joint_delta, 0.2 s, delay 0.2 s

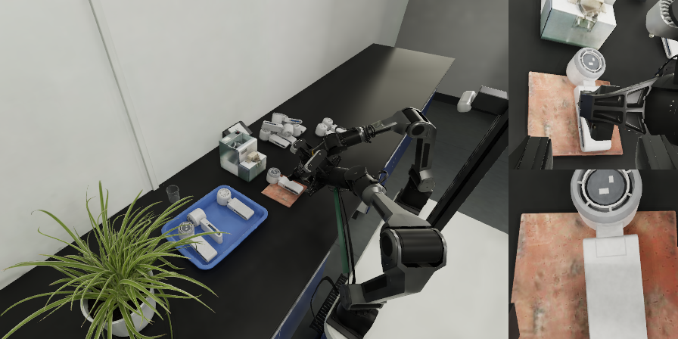R joints 39 112 -80 -24 37 50, 403 -35 112, 57 10 -82, 11 -99 -4, 69. L joints -49 75 -50 55 26 -97, 299 63 226, 79 -33 -52, -11 -91 40, 40. Camera 0 741 842, 48 -60 -64, -78 -62 0

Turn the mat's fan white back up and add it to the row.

R464605407558523406501 L500500500500500500499
